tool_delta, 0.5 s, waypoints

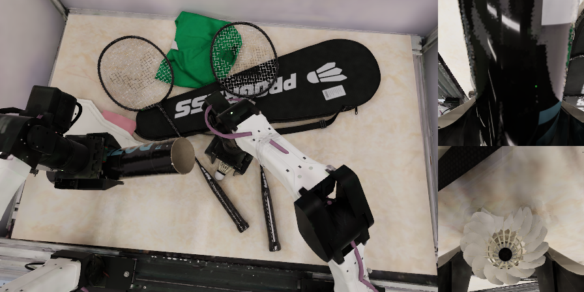R 14 759 149, -1 100 -5, 86 -2 -51, 62. L -230 608 113, 15 99 -1, 2 1 100, 62. Camera 776, -1 97 26, 100 1 0

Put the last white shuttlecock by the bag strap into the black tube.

R501499499501500500495 L500500500500500500459
